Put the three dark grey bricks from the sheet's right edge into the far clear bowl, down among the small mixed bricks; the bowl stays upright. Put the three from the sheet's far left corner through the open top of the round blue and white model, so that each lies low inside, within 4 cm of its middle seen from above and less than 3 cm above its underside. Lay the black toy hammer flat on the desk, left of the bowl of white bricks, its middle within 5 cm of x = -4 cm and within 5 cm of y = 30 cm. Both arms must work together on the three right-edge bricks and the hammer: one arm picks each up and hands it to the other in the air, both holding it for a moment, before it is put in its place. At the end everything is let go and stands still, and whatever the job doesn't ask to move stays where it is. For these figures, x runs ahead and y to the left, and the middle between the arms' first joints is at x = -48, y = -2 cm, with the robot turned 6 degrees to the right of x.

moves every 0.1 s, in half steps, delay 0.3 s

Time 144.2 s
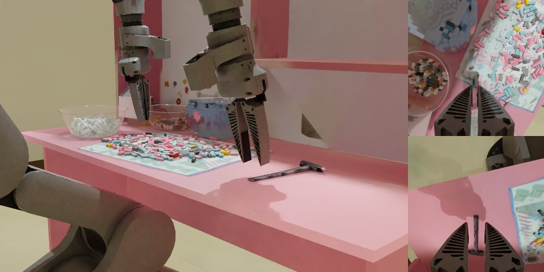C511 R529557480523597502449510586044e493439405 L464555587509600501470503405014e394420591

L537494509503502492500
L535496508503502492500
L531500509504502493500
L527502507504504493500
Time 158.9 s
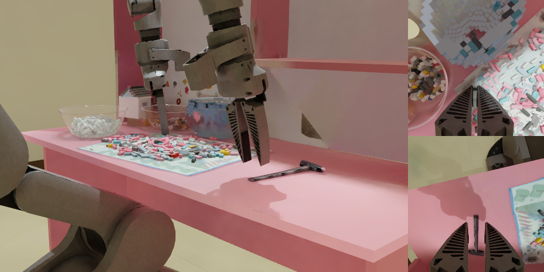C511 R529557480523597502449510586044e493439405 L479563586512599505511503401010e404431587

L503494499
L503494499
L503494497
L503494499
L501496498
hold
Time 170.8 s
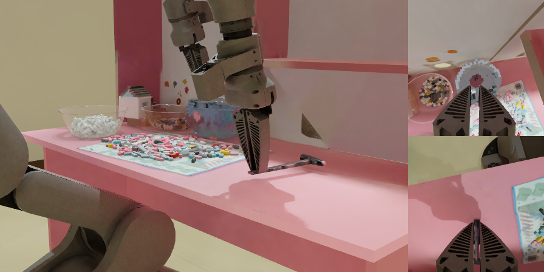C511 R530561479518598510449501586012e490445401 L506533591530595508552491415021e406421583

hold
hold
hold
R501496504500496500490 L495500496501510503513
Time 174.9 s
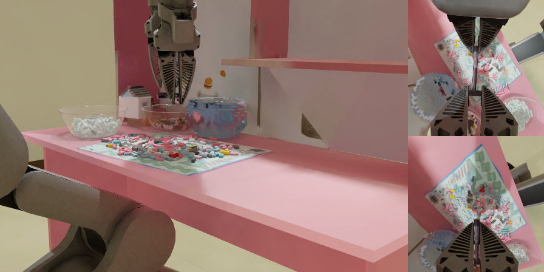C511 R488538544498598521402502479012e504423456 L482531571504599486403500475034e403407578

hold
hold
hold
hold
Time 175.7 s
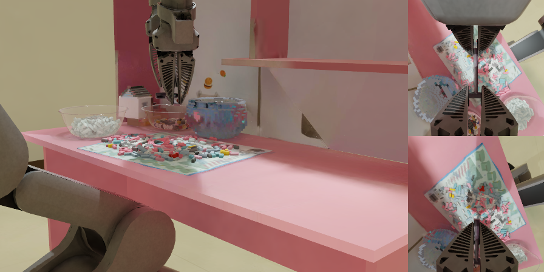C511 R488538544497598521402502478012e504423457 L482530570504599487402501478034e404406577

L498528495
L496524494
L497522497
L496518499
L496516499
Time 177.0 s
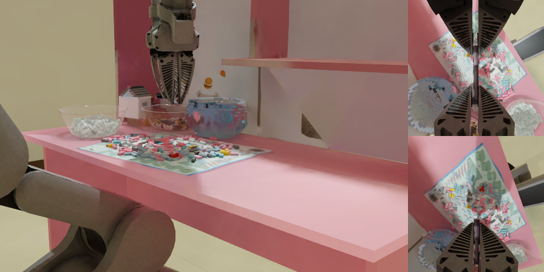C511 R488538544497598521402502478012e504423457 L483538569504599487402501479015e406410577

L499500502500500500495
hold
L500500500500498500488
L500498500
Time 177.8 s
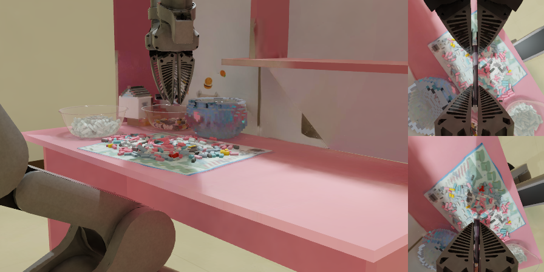C511 R488538544497598521402502478012e504423457 L482539569504599487402501478013e406409576

R500500500500500500524
R500500500500500500524
R500500500500500500521
R500500500500500500505
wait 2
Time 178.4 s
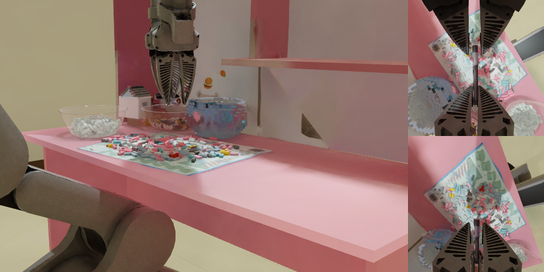C511 R488538544497598521402502478032e504423457 L482538569504599487402501478013e406409576

hold
R499484496 L500504500
R501468492 L500506500
R502446488 L497510503499502502490
R500432487 L492514504
R508446484 L470506519500512500490
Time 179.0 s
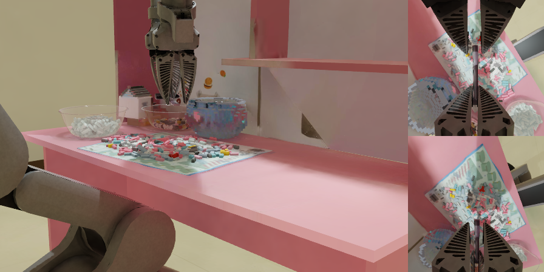C511 R488537544498598521403502478035e504422456 L482538569504599487402501478013e406409577

R515464482 L448498533500522500490
R518478483 L451490538501522498490
R518482483 L452488536501520498490
R519484481 L445486538501522498490
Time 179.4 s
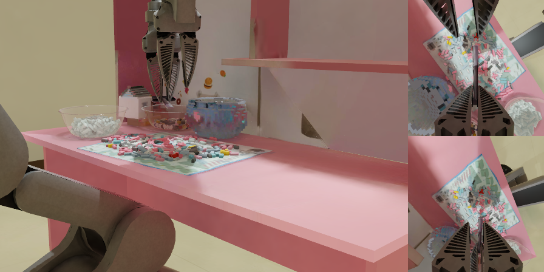C511 R489527541497598521402502478035e503418452 L478540572503599487401500483013e404409578

R520484479 L441484543500524500490
R514488484 L461488529500516500490
R514490484e494480485 L461488529501516498490
R517488482e493478483 L450488536501522498490
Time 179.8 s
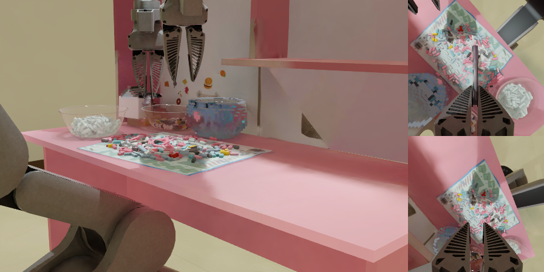C511 R493524538497598521403502478035e503417448 L467539580501599487400501498013e396406584

R519478488 L441486541500524500490
R513484492 L461490527500516500490
R508486488 L461490529501516498490
R506484487 L447488537501522498490
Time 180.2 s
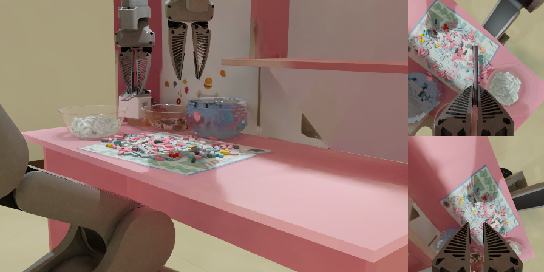C511 R496522534497598521403502478035e503415444 L458537587500599488401501511013e389405587

R508480488 L441486543500524500490
R508486490e490476492 L461488529500516500490
R505484491e490472492 L460490531501516498490
R505474498 L448490539503522499490
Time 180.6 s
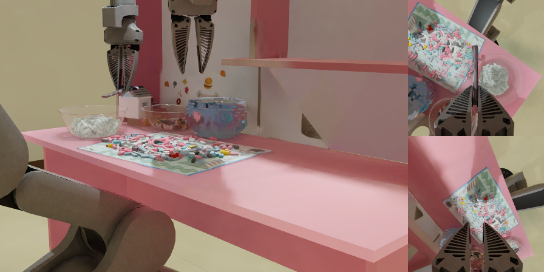C511 R498519533497598521403502478035e502413442 L448535594498599488403501524013e381404590

R504472495 L441488543500524500490e466494505
R504484493 L461490529500516500490e483492500
R504488493 L464500532501516498490
R504486493 L453512537503522499490
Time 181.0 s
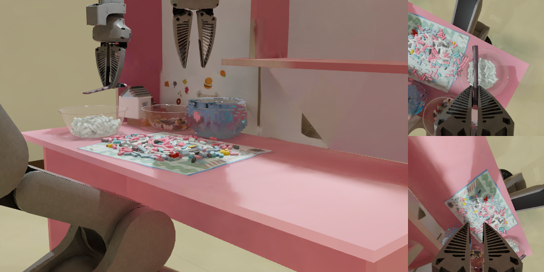C511 R499515531497598521403502478035e501410440 L438534600497599489407501536013e375404592

R505484491e489476494 L441518543502524501490
R504490495e489476496 L462512523500516500490
R502490505 L462522523498514499490
R499494504 L454532531500520500490
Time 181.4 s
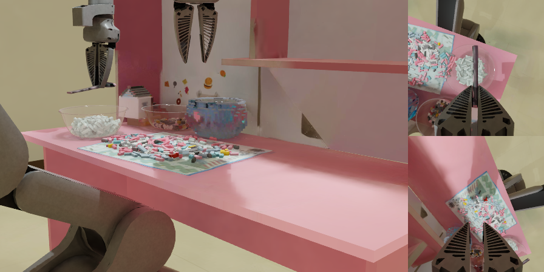C511 R499513530497598521402501478035e500409439 L429535608496600491413501549013e371404593

L443538536499522502490
L461526521499516502490
L461530522499516502490
Re493486502 L456536529500520500490
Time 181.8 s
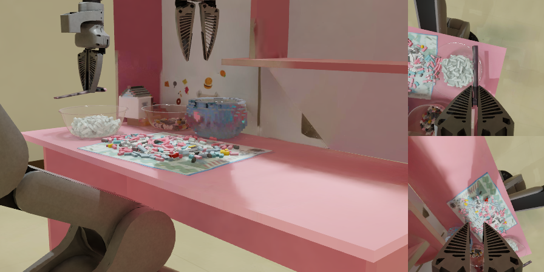C511 R500512530498598521403502478035e499406439 L421539614496600493419501559013e367408596

Re493486502 L445544532499520502490e473540516
R499496504 L460558518497512501490
L471574505497506501490
L484574499
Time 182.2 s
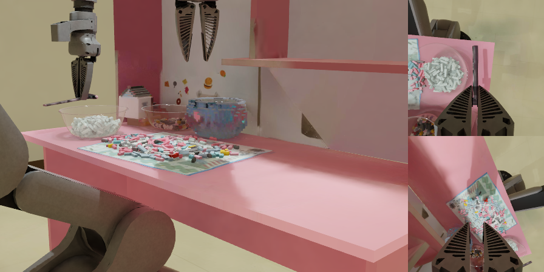C511 R500512529497598521402502478035e499405439 L414545621495600494428500569013e364413598

L492566497
L496550499
L496536499
L497522501
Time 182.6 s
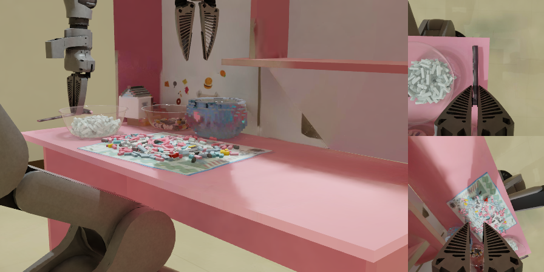C511 R500512530497598521403502478035e498405439 L410557622495600494431501572013e363420600

L499516502
L501510504500500500514
L499504504500500500510
L497500501502502501513
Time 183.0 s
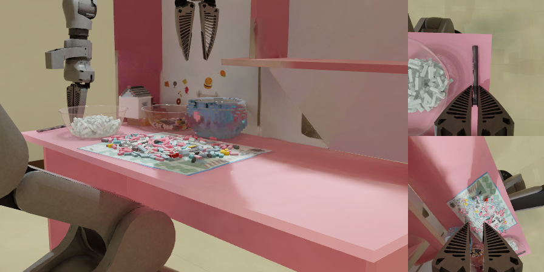C511 R500512530497598521403502478035e498404439 L409563622494600493431501572013e365424601

Re495490502 L497498501501502503505
Re495490502 L497472503
L493454502
L494448500
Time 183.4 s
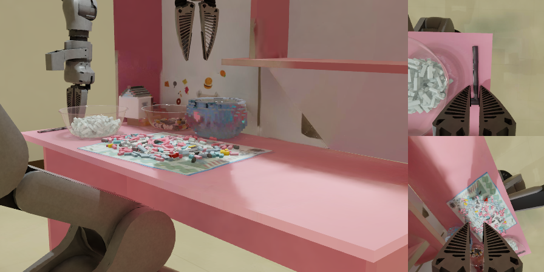C511 R500512530497598521402502478035e498404439 L409564622494600493431501572024e365424601

L494468500
L496474501
L492476497
L494474498
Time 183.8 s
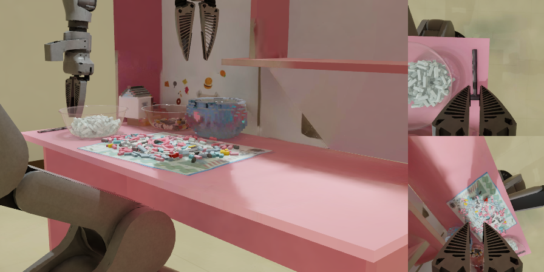C511 R500512530497598521403502478035e498403439 L409557622494600494431500572025e363420600

L494478500
L496482501
L496486501
L494486498
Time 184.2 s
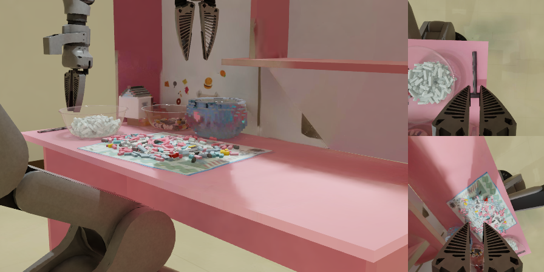C511 R500512530497598521403502478035e498403439 L408553622494600494431500572025e361418600

L494488498
L496488501
L496488501e504484495
L494492500e504486495
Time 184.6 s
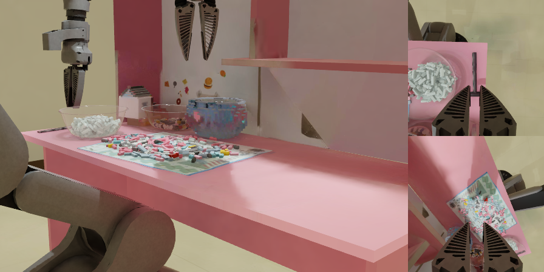C511 R500512530497598521403502478035e498403439 L408550622494600494431500572025e360417599

L504492501
L504498501
hold
hold
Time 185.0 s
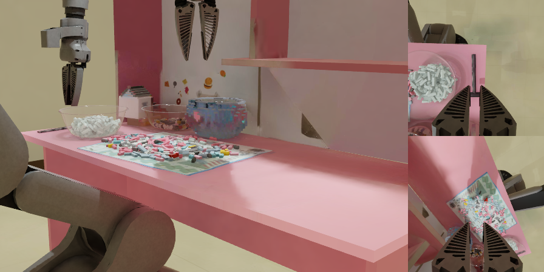C511 R500512530497598521403502478035e498403439 L407548621493600493431500572025e360415599

hold
hold
hold
hold
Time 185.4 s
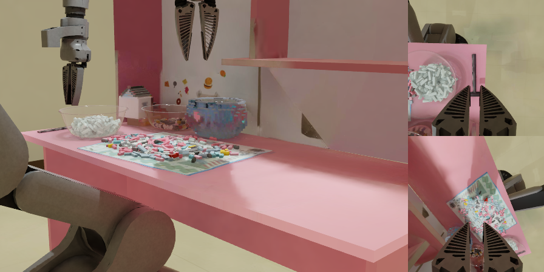C511 R500512530497598521403502478035e498403439 L407548621494600494431500572025e360415599

hold
hold
hold
hold
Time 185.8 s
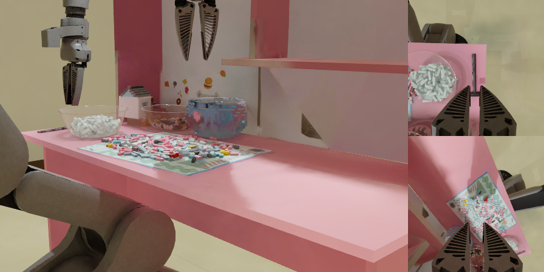C511 R500512530497598521403502478035e498403439 L407548621494600494431500573025e360415599

hold
hold
hold
hold
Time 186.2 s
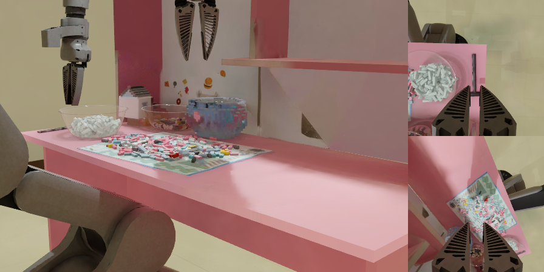C511 R500512530497598521403502478035e498403439 L407548622494600494431500572025e360415599

done
